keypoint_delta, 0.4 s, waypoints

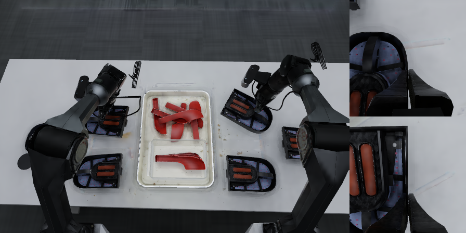R 281 776 435, -16 98 10, 52 -1 86, 2. L -262 776 422, -36 93 11, 15 -6 99, 2. Camera 856, -1 90 43, 100 2 0

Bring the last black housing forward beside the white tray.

R491503475490497482476498479 L499531492487500475491497483
